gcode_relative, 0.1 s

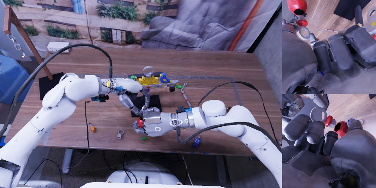R 379 26 201, 66 48 -57, 40 -87 -27, 36, tips -51 -142 240, -49 -189 241, -19 -135 143, 4 -133 146, 21 -137 140. L 403 25 252, -29 -28 -92, 88 -45 -15, 27, tips -80 148 216, -81 187 217, -35 141 113, -14 141 110, 7 145 107. Camera 30 10 881, 58 4 -81, 6 -100 0

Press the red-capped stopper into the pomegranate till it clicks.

T1 G91 G1 X0.0 Y0.0 Z0.0 A0.0 B0.0 C0.0 S0.0
T2 G91 G1 X-1.3 Y0.2 Z-1.5 A0.0 B0.0 C0.0 S0.0
